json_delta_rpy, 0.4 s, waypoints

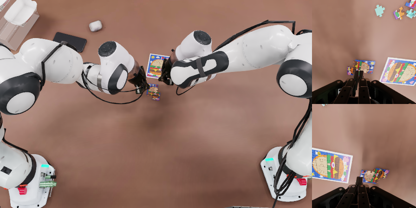R 387 -27 61, -2 37 -93, -100 -8 -1, 1. L 352 39 62, -1 -35 -94, 100 -6 1, 2. Camera -187 17 1302, 34 -1 -94, -3 -100 0

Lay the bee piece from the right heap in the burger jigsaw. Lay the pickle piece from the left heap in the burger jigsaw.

{"right": {"position": {"x": 19.5, "y": -105.4, "z": 5.4}, "rotation": {"roll": -14.5, "pitch": -2.7, "yaw": 9.4}, "grip": 0.37}, "left": {"position": {"x": 29.2, "y": 35.5, "z": 7.7}, "rotation": {"roll": 18.8, "pitch": -0.5, "yaw": -21.0}, "grip": 0.33}}
